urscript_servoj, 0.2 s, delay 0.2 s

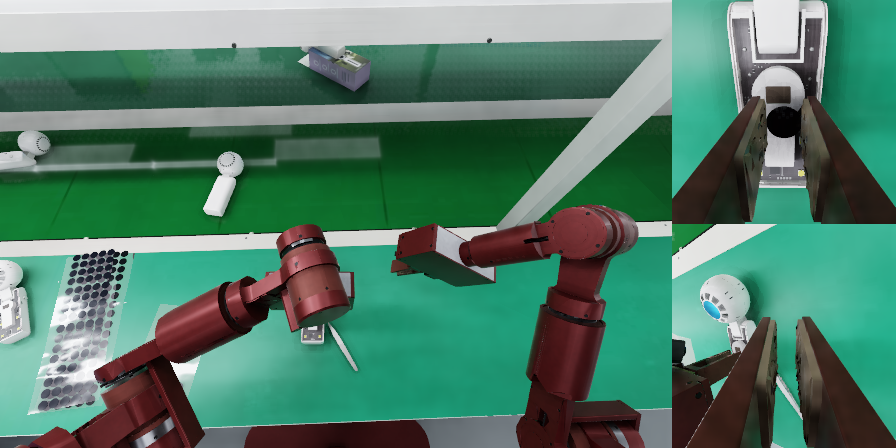R joints 136 -101 -86 -101 22 115 23, 449 -113 130, 19 53 -82, -12 -82 -56, 7. L joints 33 113 -30 -76 -27 113 -71, 394 47 52, -1 0 -100, 0 -100 0, 15. Base. Head 0 60. Camera 227 5 675, 50 0 -87, 0 -100 0
servoj([2.3745, -1.7685, -1.4949, -1.7547, 0.3905, 2.0023, 0.4005]) # right
rq_move(230) # right
servoj([0.5760, 1.9706, -0.5167, -1.3296, -0.4643, 1.9786, -1.2427]) # left
rq_move(205) # left
set_base([0.000, 0.000, 0.0000])
set_head([0.0008, 1.0443])

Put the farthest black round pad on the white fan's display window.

rq_move(231) # right
servoj([0.5259, 1.9242, -0.4477, -1.3417, -0.5695, 1.9367, -1.3044]) # left
rq_move(221) # left
set_base([0.000, 0.000, 0.0006])
set_head([-0.0004, 1.0419])
